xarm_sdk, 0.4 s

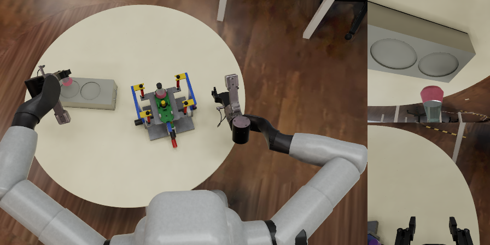R 544 -199 150, 86 5 -50, 6 -100 0, 52. L 668 441 198, 65 10 -76, -17 99 -2, 22. Camera 63 -4 1176, 33 -2 -94, -11 -99 -2
right.set_servo_cartesian([544.3, -198.7, 150.1, 179.9, -59.7, 3.4])
right.set_gripper_position(631)
left.set_servo_cartesian([668.1, 440.8, 198.0, -178.8, 40.9, -169.3])
left.set_gripper_position(260)

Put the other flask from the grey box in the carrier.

right.set_servo_cartesian([544.2, -198.6, 150.0, 179.9, -59.7, 3.4])
left.set_servo_cartesian([680.0, 273.5, 288.7, -169.8, 46.4, -166.1])
left.set_gripper_position(0)
